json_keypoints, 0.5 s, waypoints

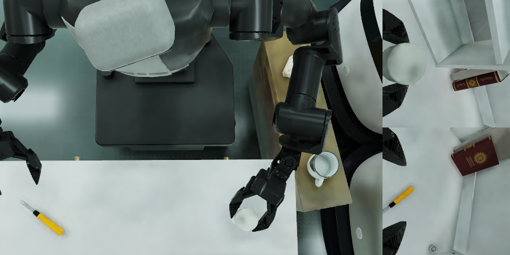R 373 -340 222, 77 22 -60, 27 -96 0, 92. L 462 243 150, 69 -43 -57, -53 -85 0, 61. Camera 393 103 1426, -15 0 -99, 1 100 0
{"right": {"points": [280.4, -366.4, 293.9, 358.0, -286.3, 222.4, 388.3, -394.5, 222.4]}, "left": {"points": [379.0, 295.3, 218.9, 440.9, 208.9, 150.1, 483.8, 277.4, 150.2]}}

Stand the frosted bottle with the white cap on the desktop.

{"left": {"points": [379.2, 295.6, 211.0, 451.8, 226.3, 142.2, 472.9, 260.0, 142.1]}}
